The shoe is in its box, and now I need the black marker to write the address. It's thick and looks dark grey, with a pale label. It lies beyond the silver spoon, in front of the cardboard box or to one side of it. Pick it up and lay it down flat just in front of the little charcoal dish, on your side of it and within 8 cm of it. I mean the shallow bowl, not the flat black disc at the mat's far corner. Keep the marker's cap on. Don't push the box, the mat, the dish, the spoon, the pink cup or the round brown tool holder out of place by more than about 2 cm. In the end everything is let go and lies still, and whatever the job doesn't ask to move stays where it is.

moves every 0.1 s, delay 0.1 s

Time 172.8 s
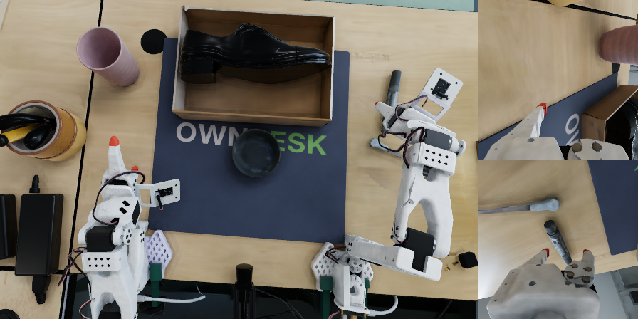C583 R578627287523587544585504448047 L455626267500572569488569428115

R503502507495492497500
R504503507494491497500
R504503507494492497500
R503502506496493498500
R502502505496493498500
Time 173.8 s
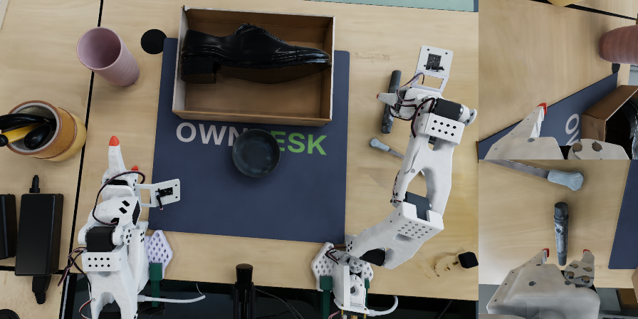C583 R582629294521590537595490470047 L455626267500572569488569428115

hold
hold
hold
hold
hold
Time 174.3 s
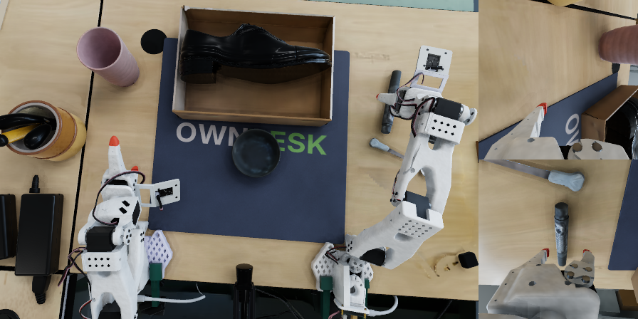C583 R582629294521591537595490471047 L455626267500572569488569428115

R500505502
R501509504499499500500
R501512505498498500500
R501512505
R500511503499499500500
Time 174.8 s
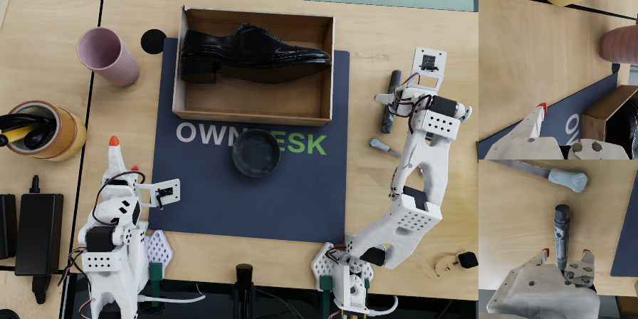C583 R583633294520592534595489472047 L455626267500572569488569428115

R499509502
R497506503501498500500
R496505503
R496504502500498500460
R497502501500499500460
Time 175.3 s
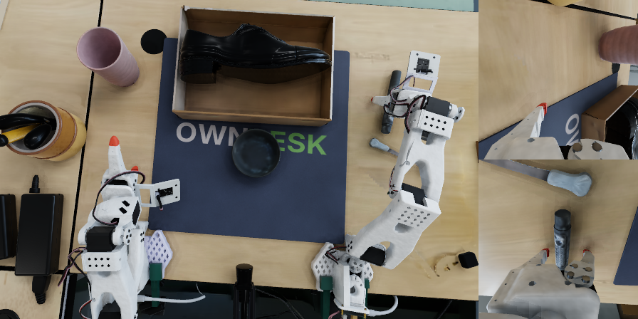C583 R583636295520592533596489473041 L455626267500572569488569428115

R497502500499499500465
R498501501500499500482
R498502501500499500482
R497503500500499500482
R498495500
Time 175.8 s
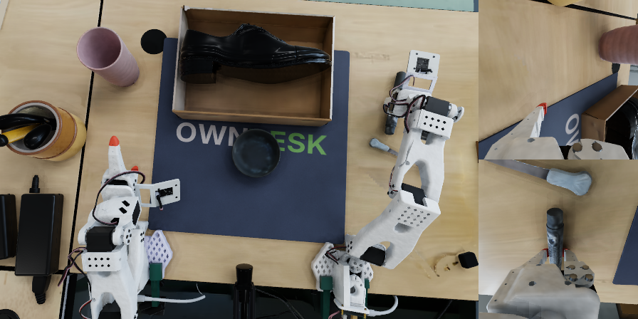C583 R583636295520592534596489473019 L455626267500572569488569428115

R498487500501500500490
R499479501
R500473503504500499490
R501481504504500499490
R500492501
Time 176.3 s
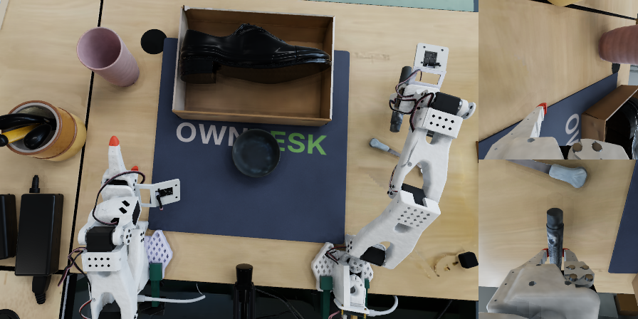C583 R582629295520591535596489473019 L455626267500572569488569428115

R500498500
R500498501
R500497501
R501497501
R500497501
R500498500
hold
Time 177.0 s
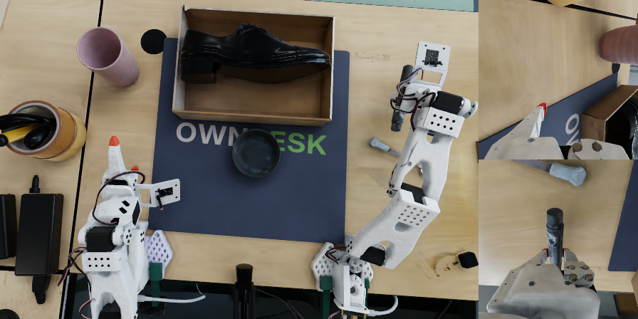C583 R582629295520592535596489473019 L455626267500572569488569428115

hold
hold
hold
R497493496500498499490
R494484493501497498490
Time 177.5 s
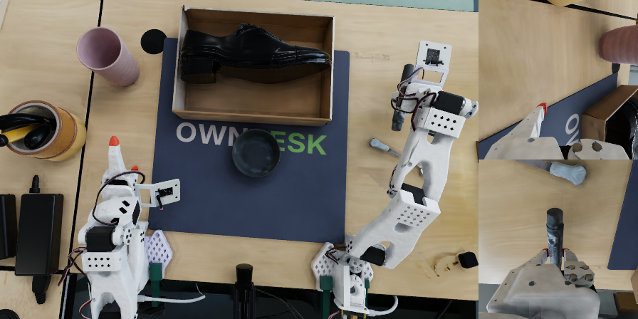C583 R582628295520591535596489473019 L455626267500572569488569428115

R490483489501495498490
R485487485500493498490
R480489481500491498490
R477489479501490498490
R474492478500488498490
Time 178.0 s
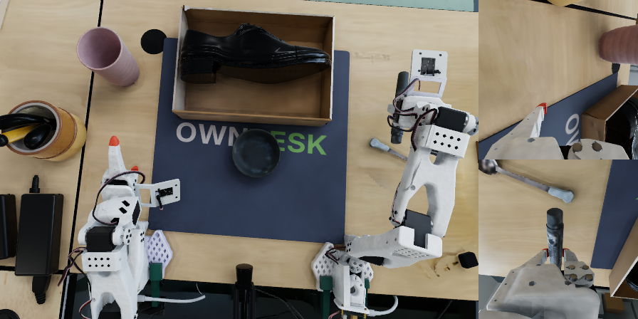C583 R575621287519591537598487483019 L455626267500572569488569428115

R474494477500488498490
R478495481500489499490
R477496482500488499490
R473497480500485499490
R478498483500487499490
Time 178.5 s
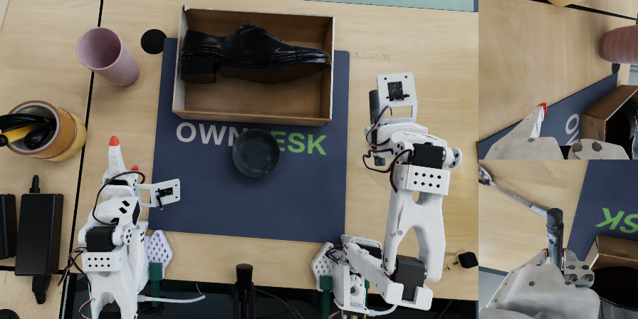C583 R562618278513590541599484504019 L455626267500572569488569428115

R477500483499486499490
R472501480498483499490
R471501480499481499490
R473501482499480499490
R474503483498480499490
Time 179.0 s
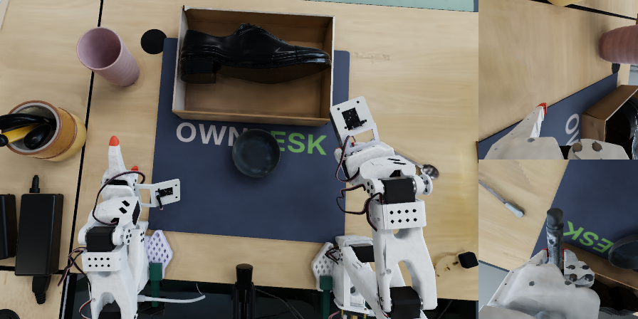C583 R548617270502590543593483532019 L455626267500572569488569428115

R475503484499481499490
R476504485499481499490
R475504486499481499490
R475505487499481499490
R475505488499480499490
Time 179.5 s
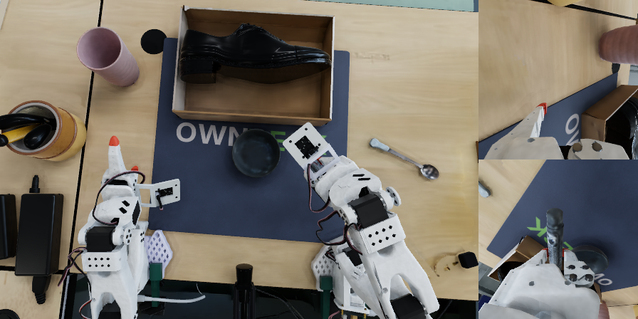C583 R534619263488591539576483562019 L455626267500572569488569428115

R475506488499481500490
R473507489500481500490
R472512489499480499490
R471513489499480499490
R473516489499483499490
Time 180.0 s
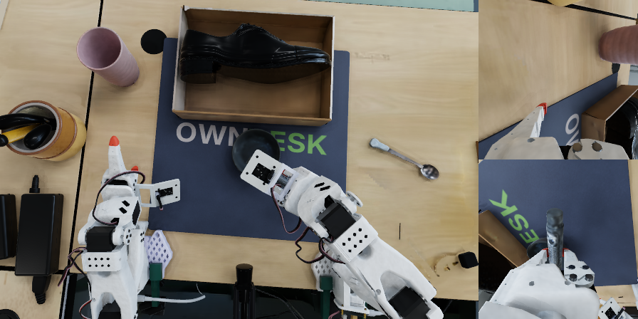C583 R520622257476592532550484585019 L455626267500572569488569428115

R474518491500485500490
R480520493500488500490
R486521495500491499490
R492519497499495499490
R496517498499497499490
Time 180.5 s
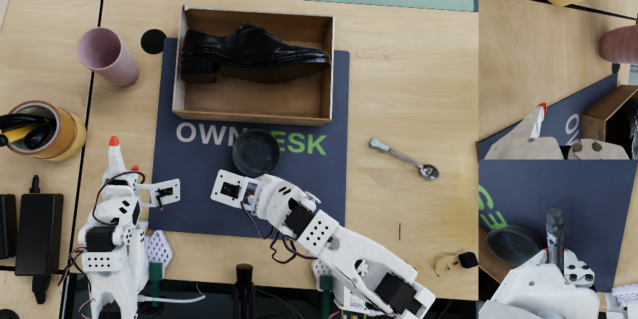C583 R509631254469591526532484593019 L455626267500572569488569428115

R498513498
R500510498
R500505500500500500514
R501502502500501500509
R500496501500500500508
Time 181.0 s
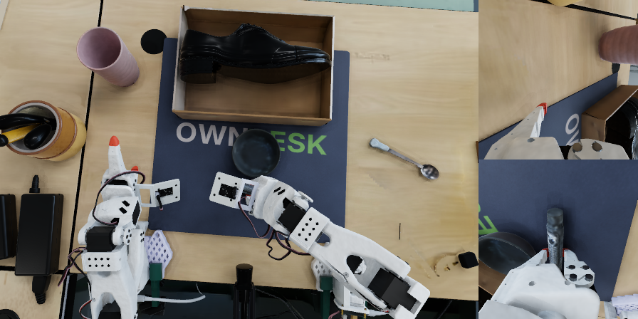C583 R508635254470592525531484594019 L455626267500572569488569428115

R500491499
R499486499
R498481500
R507477506501505501500
R517474511502510501500
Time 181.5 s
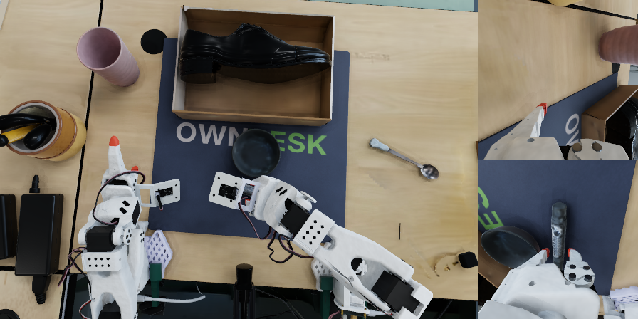C583 R509630253471592525531485594027 L455626267500572569488569428115

R519481514502512501500
R516490512502511501500
R514494509501509500500
R511495507501507500500
R509496506500505500500
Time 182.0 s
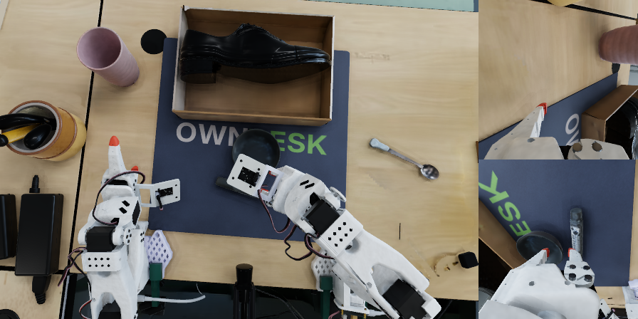C583 R517623258474591532546483587027 L455626267500572569488569428115

R507496505500505500500
R507496505501505500500
R506496505501504500500
R507496505501504500500
R507496505501505500500
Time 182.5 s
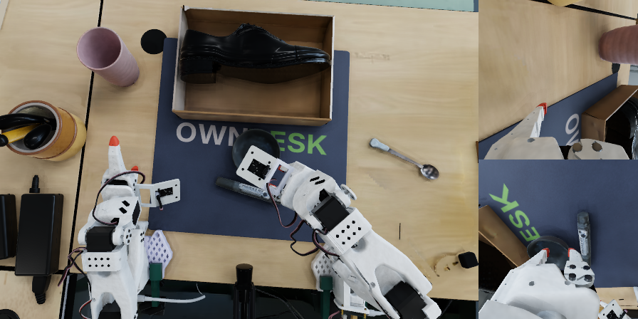C583 R521622260477592533552482584027 L455626267500572569488569428115

R504496503501503500500
R502497502
R501498502
R501499502
R501498501
R501498501
hold
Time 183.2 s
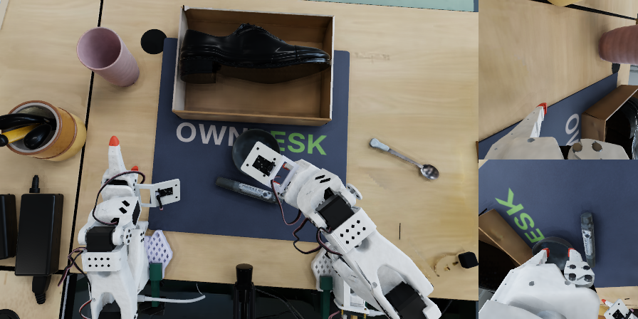C583 R522621261478591534554482582027 L455626267500572569488569428115

hold
hold
hold
hold
hold
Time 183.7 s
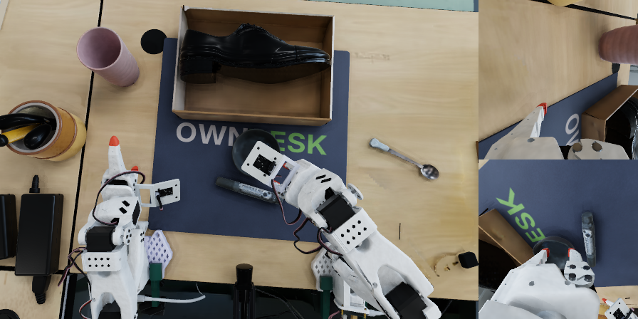C583 R522621261478591535555482582027 L455626267500572569488569428115

hold
hold
hold
hold
hold
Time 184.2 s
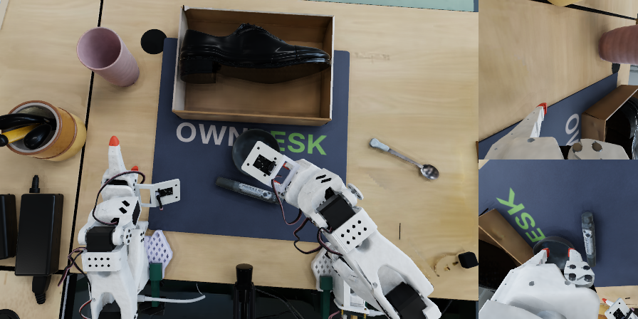C583 R522621261478591535555482582027 L455626267500572569488569428115

hold
hold
hold
hold
hold
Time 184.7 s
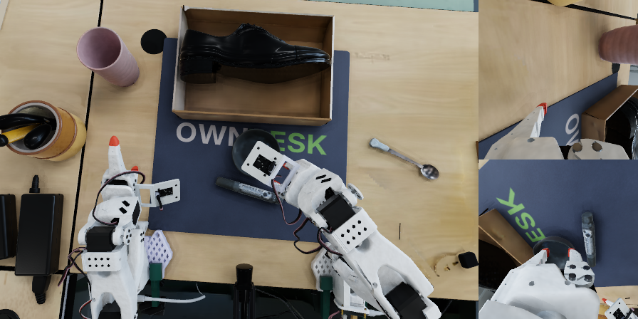C583 R522621261478591535555482582027 L455626267500572569488569428115

done
